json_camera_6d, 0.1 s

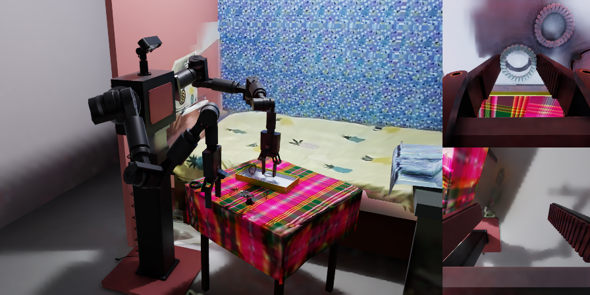R -29 209 1498, 2 94 34, -35 32 -88, 86. L 241 130 2005, 0 94 34, -83 -19 52, 51. Camera 847, 0 -94 -34
{"right": {"position": [-0.029, 0.209, 1.498], "rotation": [0.938, 0.099, -0.331, -0.345, 0.324, -0.881], "gripper": 0.086}, "left": {"position": [0.241, 0.130, 2.005], "rotation": [-0.556, 0.282, -0.782, -0.831, -0.187, 0.523], "gripper": 0.051}}

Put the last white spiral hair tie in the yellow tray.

{"right": {"position": [-0.029, 0.209, 1.498], "rotation": [0.939, 0.099, -0.330, -0.344, 0.324, -0.881], "gripper": 0.086}, "left": {"position": [0.241, 0.135, 2.007], "rotation": [-0.556, 0.289, -0.779, -0.831, -0.185, 0.524], "gripper": 0.046}}
